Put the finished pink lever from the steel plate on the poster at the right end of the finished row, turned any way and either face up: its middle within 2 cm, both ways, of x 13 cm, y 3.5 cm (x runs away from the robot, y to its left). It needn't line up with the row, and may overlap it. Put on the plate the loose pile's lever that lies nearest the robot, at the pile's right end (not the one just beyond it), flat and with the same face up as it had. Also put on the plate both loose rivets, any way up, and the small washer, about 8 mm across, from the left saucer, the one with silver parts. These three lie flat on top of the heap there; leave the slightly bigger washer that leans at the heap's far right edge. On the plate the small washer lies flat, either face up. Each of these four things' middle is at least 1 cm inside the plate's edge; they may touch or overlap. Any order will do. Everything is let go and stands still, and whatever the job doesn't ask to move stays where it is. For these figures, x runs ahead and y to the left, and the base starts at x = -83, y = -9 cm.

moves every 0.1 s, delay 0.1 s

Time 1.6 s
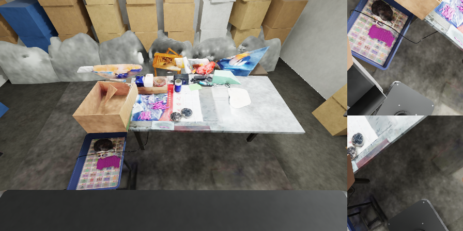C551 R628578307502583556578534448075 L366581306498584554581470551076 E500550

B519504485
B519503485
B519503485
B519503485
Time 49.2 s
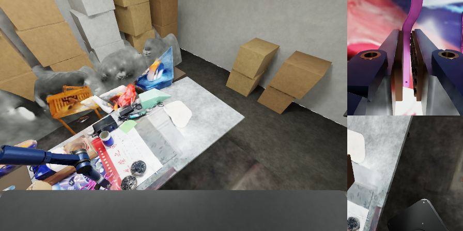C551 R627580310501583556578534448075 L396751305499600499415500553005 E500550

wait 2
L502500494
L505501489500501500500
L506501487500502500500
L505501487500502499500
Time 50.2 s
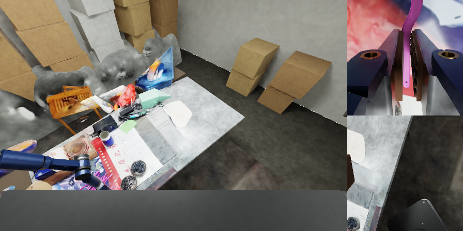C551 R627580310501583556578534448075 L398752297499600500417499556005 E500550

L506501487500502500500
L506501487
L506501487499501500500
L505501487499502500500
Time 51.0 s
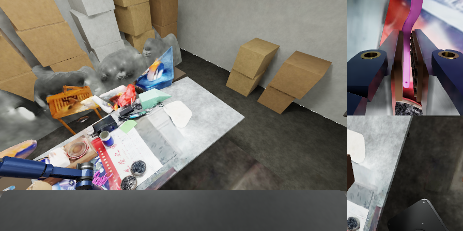C551 R627580310501583556578534448075 L403753285499600499420500560005 E500550

L505502487500502500500
L505502487
L506502487
L506502487500502500500
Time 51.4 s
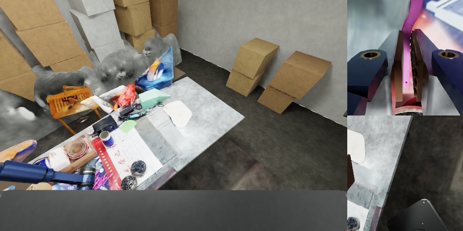C551 R627580310501583556578534448075 L405754280499600499421499561005 E500550

L505504487
L505505487
L506504487500502500500
L505504488
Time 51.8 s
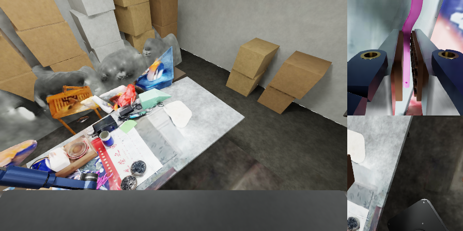C551 R627580310501583556578534448075 L408756274499600499423499564005 E500550

L505505488500501500500
L504507489
L504510491500502500500
L503508494
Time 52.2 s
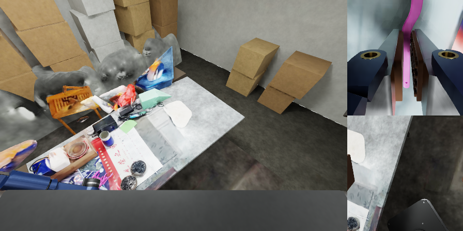C551 R627580310501583556578534448075 L409759270498600500424499565005 E500550

L501504497
L500503500
L500502500500500500514
L500501500500500500511
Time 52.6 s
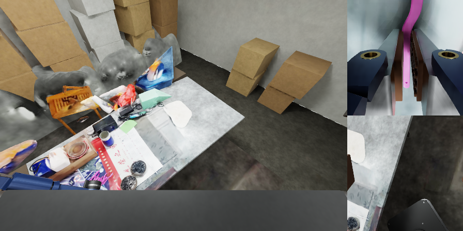C551 R627580310501583556578534448075 L409760269499600500425499566008 E500550

L500500500500500500508
hold
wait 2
L500495500
L500490500
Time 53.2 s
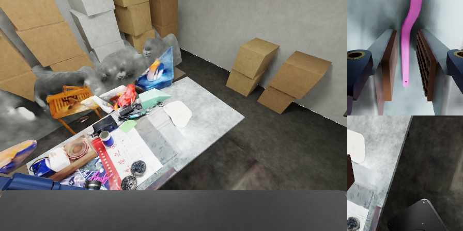C551 R627580310501583556578534448075 L410760269499600499425499566015 E500550

L506486511500492500540
L511484522500485500540
L515480530500484499537
L518476534500483500519
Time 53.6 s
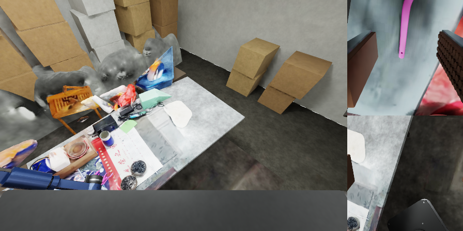C551 R627580310501583556578534448075 L414753276499600499414500551056 E500550

L519475537500483500508
L520476537501483499500
L518476537501483500500
L519475536500484500500
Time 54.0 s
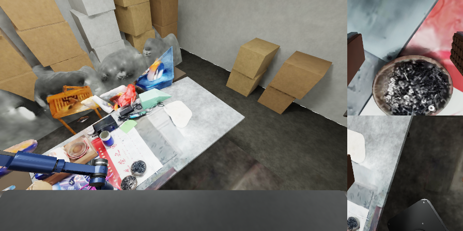C551 R627580310501583556578534448075 L421744290499600499404499529062 E500550

L516479531500484500500
L512484525501483500500
L507492513501491500500
L502498503
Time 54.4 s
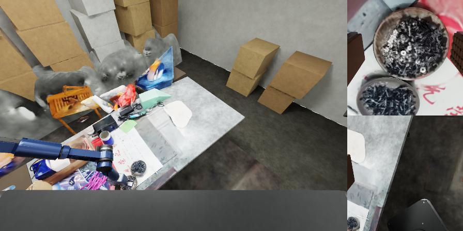C551 R627580310501583556578534448075 L427736302499600499400499505062 E500550

hold
hold
L499506500500499500494
L498512501500498500494
L498513501500498500488
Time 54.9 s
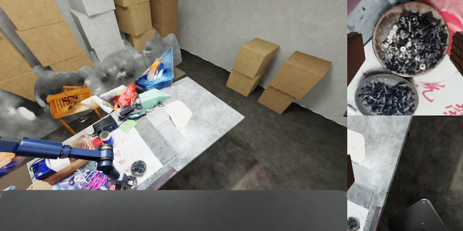C551 R627580310501583556578534448075 L427737302499600500400499503060 E500550

L498513501500498500488
L499508500499499500488
L499508500499499500488
L499512501500498500488
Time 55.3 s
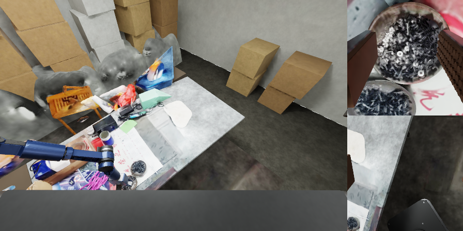C551 R627580310501582557578534448075 L426742303499600499400499501043 E500550

L500512500500498500488
L500511499500498500488
L500510500500498500488
L500508500500499500491
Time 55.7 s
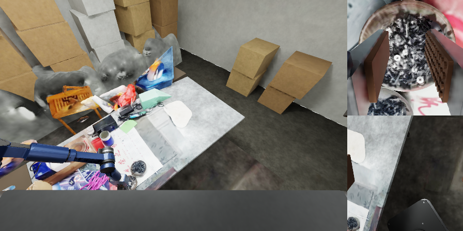C551 R627580310501582557578534448075 L426747303499600499400499498023 E500550

L500508499
L500507499500499500500
L500506500
L500506500500499500500
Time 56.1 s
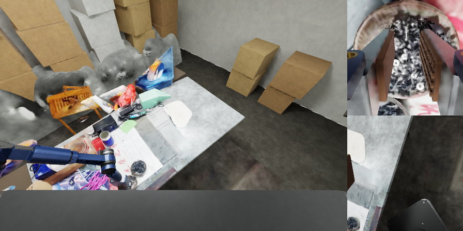C551 R627580310501582557578534448075 L426750303499600499400499497019 E500550

L500506499
L500505500
L500504500500499500500
L500504500
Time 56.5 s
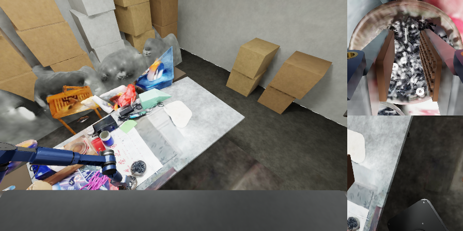C551 R627580310501582557578534448075 L426753303499600499400499496019 E500550

L501503499
L501502499
L500502500500499500500
L500502500
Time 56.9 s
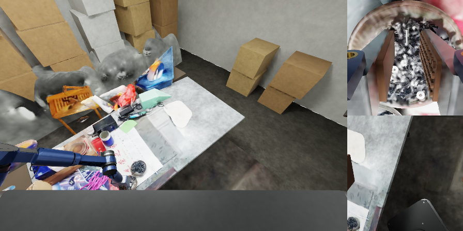C551 R627580310501582557578534448075 L426754303499600499400499495019 E500550

L500502500
L500503500
L500503500
L501502500500499500500
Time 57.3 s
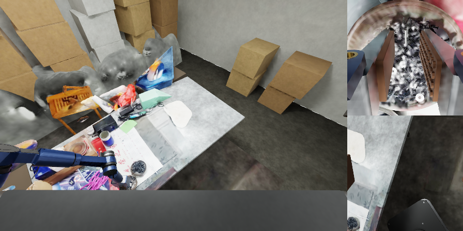C551 R627580310501582557578534448075 L425755303499600499400499494019 E500550

L501502500
L500502499
L500502499
L500502500
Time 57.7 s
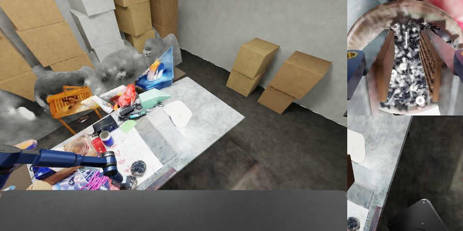C551 R627580310501582557578534448075 L426756303499600499400499494019 E500550

L500502500
L500502500500499500500
hold
hold
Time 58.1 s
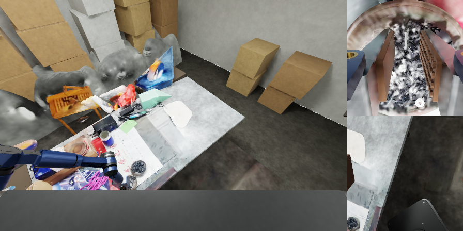C551 R627580310501582557578534448075 L426757303499600499400499493019 E500550

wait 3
L500501500
L501502500
L501502500
L501502500
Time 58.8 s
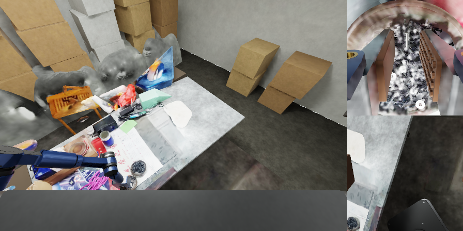C551 R627580310501582557578534448075 L426757303499600499400499493019 E500550

L500502500
L500502500
L500502500
L500502500
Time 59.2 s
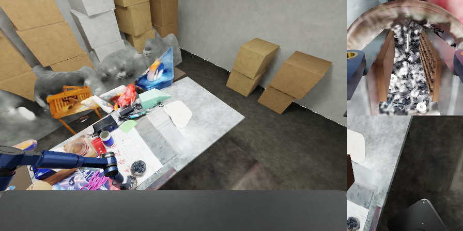C551 R627580310501582557578534448075 L426758303499600499400499492019 E500550

L500502500
L500502500
hold
hold
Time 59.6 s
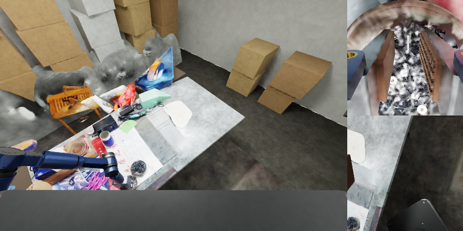C551 R627580310501582557578534448075 L426759303499600499400499492019 E500550

hold
hold
hold
L500501500
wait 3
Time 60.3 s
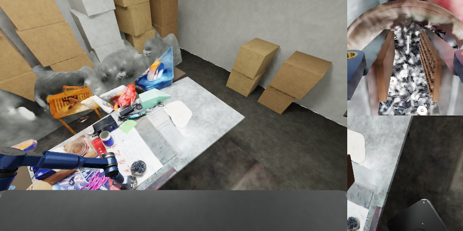C551 R627580310501582557578534448075 L426759303499600499400499492019 E500550

hold
L500499500
hold
L500499500500500500481
L500500500500500500481
L500500500500500500491
hold
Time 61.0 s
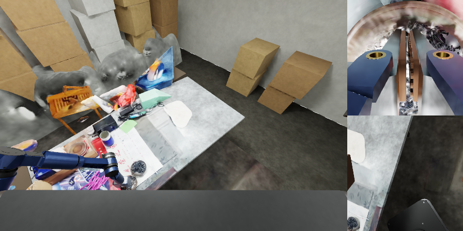C551 R627580310501582557578534448075 L426759303499600499400499493002 E500550

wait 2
L500493500
L500487500
L498483489500508499498
L496481477500517499498
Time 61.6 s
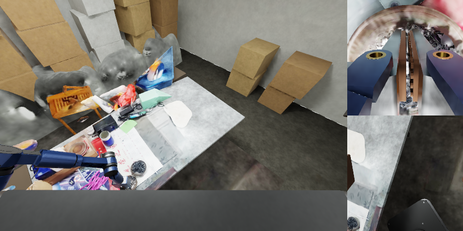C551 R627580310501583556578534448075 L426754301500600499400500498002 E500550

L495481473500519500498
L495482473500518500498
L497490485500510500498
L499498496
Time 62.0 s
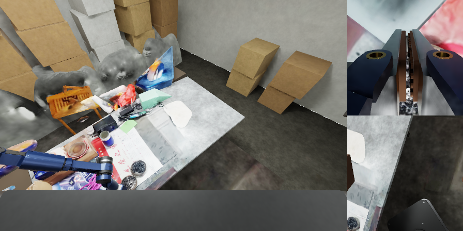C551 R627580310501583556578534448075 L425748291500600499402500520002 E500550

hold
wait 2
L499502495500505500498
L498504489500510500498
L498504487500510500498
